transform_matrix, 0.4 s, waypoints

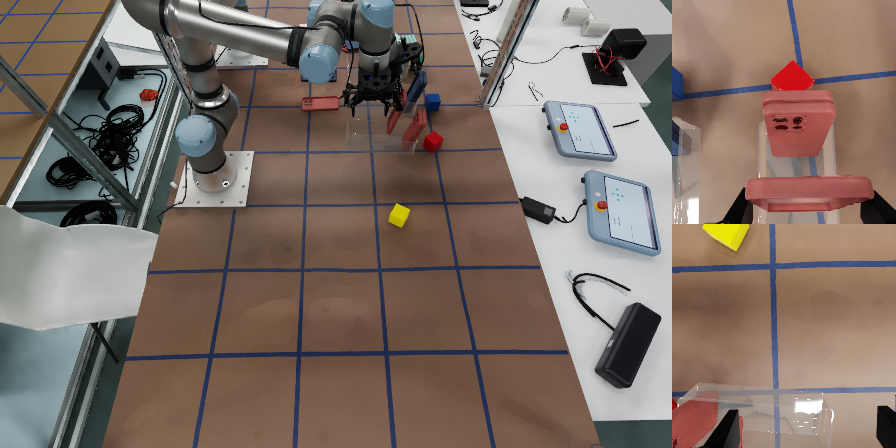R 523 -346 269, 0 0 -100, -100 -1 0, 88. L 636 -217 204, 35 -4 -94, -11 -99 0, 72. Camera 431 -1136 1006, -1 50 -87, 100 -1 -1
right matrix: 0.009 -1.000 -0.002 0.523 -1.000 -0.009 -0.001 -0.346 0.001 0.002 -1.000 0.269; gripper: 0.088
left matrix: 0.930 -0.106 0.352 0.636 -0.098 -0.994 -0.040 -0.217 0.354 0.002 -0.935 0.204; gripper: 0.072

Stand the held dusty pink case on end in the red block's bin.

right matrix: 0.009 -1.000 -0.003 0.523 -1.000 -0.009 -0.001 -0.346 0.001 0.003 -1.000 0.269
left matrix: 0.933 -0.106 0.344 0.685 -0.101 -0.994 -0.031 -0.222 0.345 -0.005 -0.939 0.135; gripper: 0.050
